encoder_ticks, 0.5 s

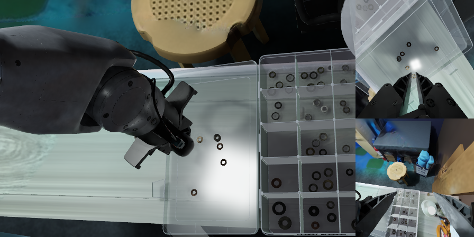R joints -36 -28 47 -122 145 48 -80, 454 -191 297, 54 11 -83, 15 -99 -4, 82. L joints 154 94 -103 -99 -63 -5 -16, 359 80 40, -1 -12 -99, -81 58 -6, 9. Camera 152 -187 866, 27 31 -91, 9 -95 -29
1641,1733,2581,664,3700,2598,1137,82,3800,3119,878,923,1326,1995,1862,9

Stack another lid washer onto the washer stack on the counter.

1641,1733,2581,664,3700,2598,1137,82,3805,3066,958,924,1412,1989,1858,5
